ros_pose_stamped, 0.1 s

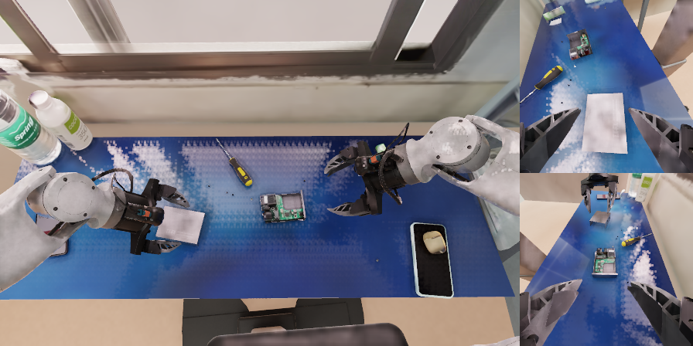R 327 -144 101, -1 71 -70, 100 1 0, 78. L 286 188 56, -3 -58 -82, -96 25 -14, 76. Camera 99 26 794, 37 -2 -93, -6 -100 0
right_pose: {position: {x: 0.3266, y: -0.1442, z: 0.1008}, orientation: {x: -0.650, y: -0.655, z: -0.271, w: 0.273}}
right_gripper: {position: 0.0777}
left_pose: {position: {x: 0.2858, y: 0.1880, z: 0.0563}, orientation: {x: 0.566, y: -0.766, z: 0.235, w: 0.192}}
left_gripper: {position: 0.0764}

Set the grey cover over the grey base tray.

right_pose: {position: {x: 0.3266, y: -0.1442, z: 0.1010}, orientation: {x: -0.650, y: -0.655, z: -0.271, w: 0.272}}
right_gripper: {position: 0.0788}
left_pose: {position: {x: 0.2857, y: 0.1869, z: 0.0453}, orientation: {x: 0.566, y: -0.766, z: 0.235, w: 0.193}}
